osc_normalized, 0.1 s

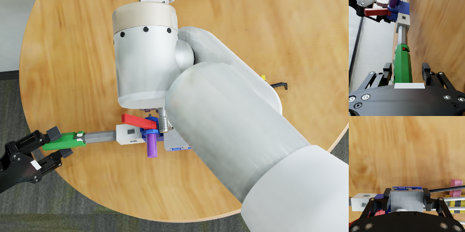R 522 5 73, 16 19 -97, 16 -97 -16, 47. L 462 200 52, 60 -76 -24, -27 9 -96, 43. Camera 309 -208 715, 28 31 -91, 10 -95 -29

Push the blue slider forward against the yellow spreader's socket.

[0.001, 0.003, 0.004, 0.000, 0.000, 0.000, 0.95, 0.000, 0.000, 0.000, -0.023, 0.106, 0.016, -0.25]
